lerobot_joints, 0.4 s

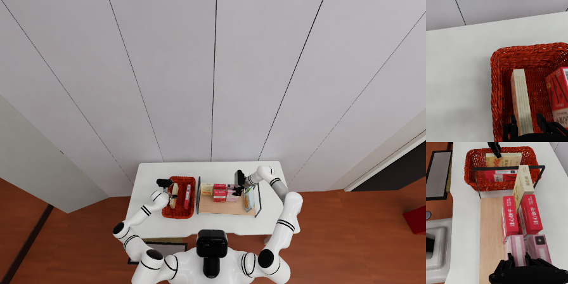R joints 67 69 -146 -53 -55 -69 108, 421 -158 205, 3 42 -91, 100 -7 0, 19. L joints -31 -81 -64 -92 -47 72 142, 436 257 109, 42 -3 -91, -9 -100 0, 39. Camera -67 15 1344, 62 -3 -78, -1 -100 3
{"right_j1.pos": 67.2, "right_j2.pos": 69.4, "right_j3.pos": -145.7, "right_j4.pos": -53.2, "right_j5.pos": -55.0, "right_j6.pos": -69.2, "right_j7.pos": 107.9, "right_grip.pos": 31, "left_j1.pos": -30.8, "left_j2.pos": -80.7, "left_j3.pos": -63.8, "left_j4.pos": -92.2, "left_j5.pos": -47.3, "left_j6.pos": 71.6, "left_j7.pos": 142.0, "left_grip.pos": 62}

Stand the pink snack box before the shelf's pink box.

{"right_j1.pos": 67.1, "right_j2.pos": 70.9, "right_j3.pos": -145.9, "right_j4.pos": -51.4, "right_j5.pos": -55.3, "right_j6.pos": -69.3, "right_j7.pos": 106.9, "right_grip.pos": 52, "left_j1.pos": -31.8, "left_j2.pos": -84.5, "left_j3.pos": -62.1, "left_j4.pos": -84.4, "left_j5.pos": -45.3, "left_j6.pos": 66.7, "left_j7.pos": 144.6, "left_grip.pos": 24}
